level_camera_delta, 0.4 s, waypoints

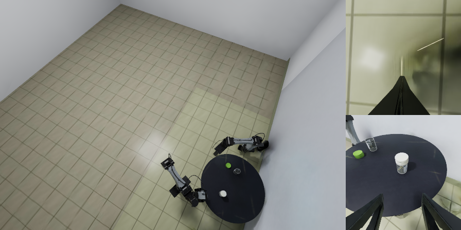R 279 1529 33, 89 46 4, 5 -1 -100, 60. L 864 2007 585, 13 90 42, 90 7 -43, 0. Camera 2056, 0 88 47, 100 0 0

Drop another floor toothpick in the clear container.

R500500500500500500501 L483334433473513526500
